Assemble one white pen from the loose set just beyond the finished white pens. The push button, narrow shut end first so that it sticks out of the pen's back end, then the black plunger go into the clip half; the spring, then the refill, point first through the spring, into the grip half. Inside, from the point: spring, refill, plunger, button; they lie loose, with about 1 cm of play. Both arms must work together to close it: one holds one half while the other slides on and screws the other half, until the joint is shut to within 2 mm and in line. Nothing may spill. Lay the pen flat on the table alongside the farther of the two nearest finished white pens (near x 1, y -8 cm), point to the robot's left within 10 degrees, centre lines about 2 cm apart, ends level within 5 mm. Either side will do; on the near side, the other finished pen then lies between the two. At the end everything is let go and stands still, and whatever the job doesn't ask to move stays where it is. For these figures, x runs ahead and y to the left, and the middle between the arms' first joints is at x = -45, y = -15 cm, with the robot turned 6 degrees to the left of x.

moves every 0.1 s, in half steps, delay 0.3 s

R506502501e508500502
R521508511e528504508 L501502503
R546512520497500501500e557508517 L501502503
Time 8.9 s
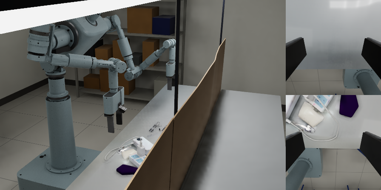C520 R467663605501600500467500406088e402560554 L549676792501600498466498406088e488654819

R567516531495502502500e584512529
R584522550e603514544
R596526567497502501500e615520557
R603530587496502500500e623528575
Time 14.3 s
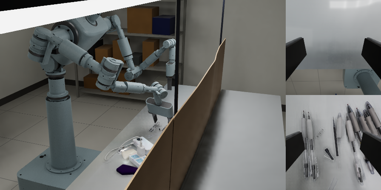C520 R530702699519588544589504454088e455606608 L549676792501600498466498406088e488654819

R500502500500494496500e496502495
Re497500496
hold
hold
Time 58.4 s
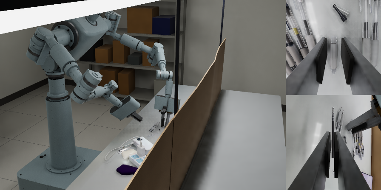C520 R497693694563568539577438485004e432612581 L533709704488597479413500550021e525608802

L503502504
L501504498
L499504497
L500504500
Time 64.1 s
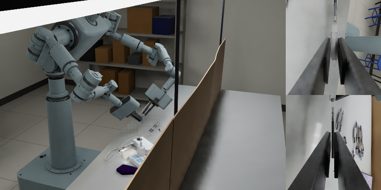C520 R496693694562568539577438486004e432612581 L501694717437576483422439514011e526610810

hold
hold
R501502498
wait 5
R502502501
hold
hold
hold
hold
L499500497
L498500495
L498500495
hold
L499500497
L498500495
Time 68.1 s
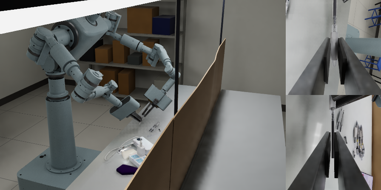C520 R496693694562568539577438486004e433611581 L500694713437576483422439513011e525610806

L500500496
L500500496
hold
Re508494502
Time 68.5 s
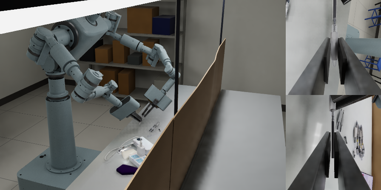C520 R496693694562568539577438486004e433611581 L500694712437576483422439514011e525610805

Re508494502
hold
hold
hold
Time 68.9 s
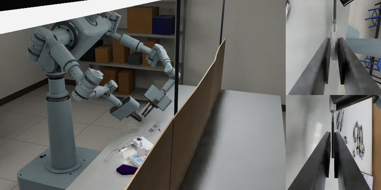C520 R496693694562568539577438485004e434610582 L500694712437576483422439514011e525610805

hold
R498500499
R497502501 L499500497
R500502500
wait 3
R498500499
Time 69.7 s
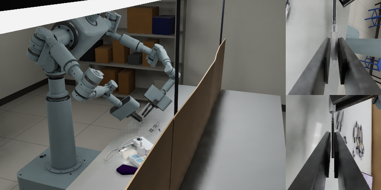C520 R496693694563568539577437486004e434610582 L500694711437576483422439514011e525610805

hold
hold
hold
hold
hold
R499500502
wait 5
R498500499
R496502498
R496502498
hold
hold
hold
hold
L499500497
L500500496
L500500496
L498500495
L498500495
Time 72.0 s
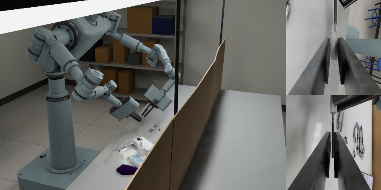C520 R496693694563568539577437486004e433610581 L500694711437576483422439514011e524610804

L497500496
L499498497
hold
hold
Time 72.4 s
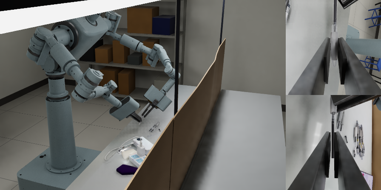C520 R496694694563568539577437486004e433610581 L500694710437576483422439514011e524610803

hold
R502498501 L500500500
R502498501 L501500503
R501498498 L501500503
hold
hold
hold
hold
R501498498
R499498497
R497498496
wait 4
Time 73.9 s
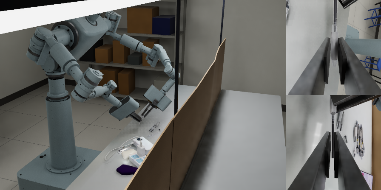C520 R495693693562568539577438486004e433610581 L500694710437576483422438514011e524610803

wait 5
L498500499
L499500497
L500500496
L498500495
L498500495
L500500496
hold
hold
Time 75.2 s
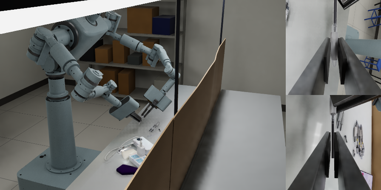C520 R495693693562568539577438486004e433610581 L499694709437576483422438514011e524610803

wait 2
L498500495
L497500489
L498500487
L497500489
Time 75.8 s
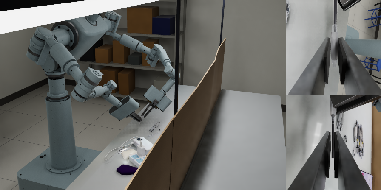C520 R495693693563568539577437486004e433610581 L499694709437576483422438514011e524610802

L498500492
L498500490
L498500492
L498500492
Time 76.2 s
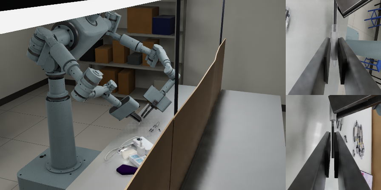C520 R495693693562568539577438486004e433610581 L499694706437576483422438514011e523610799

L499500493
L498500495
Re508492502 L498500495
Re510492503 L498500495
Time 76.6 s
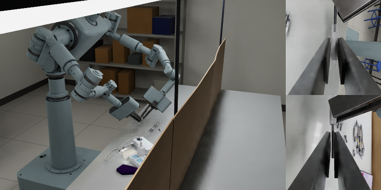C520 R495693693563568539577438485004e433610581 L499694705437576483422438514011e523610798

L500500496
hold
L499500497
L498500495
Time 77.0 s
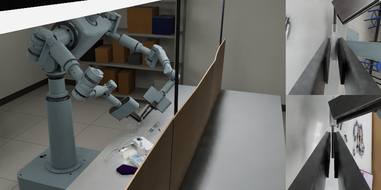C520 R495693693562568539577438485004e434609581 L498694704437576483422438514011e522610797

L498500495
L500500496
L500500496
L498500495
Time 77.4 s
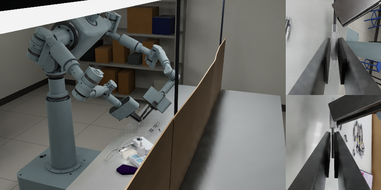C520 R495693693562568539577438485004e434609581 L498694703437576483422438514011e522610796

L497500496
L499500497
hold
hold
